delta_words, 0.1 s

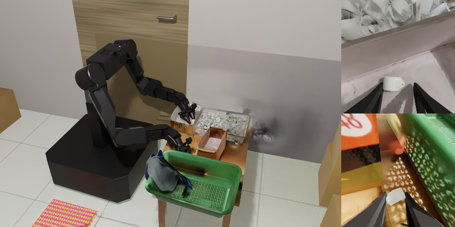R 105 1231 1335, 57 57 -60, -65 -14 -75, 29. L 139 1233 1718, 48 78 -41, -64 -1 -77, 44. Camera 1249, 0 56 83, 100 0 0

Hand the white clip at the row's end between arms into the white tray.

R left 3 up 5 away 1 tipaway 0 close 6 L open 1
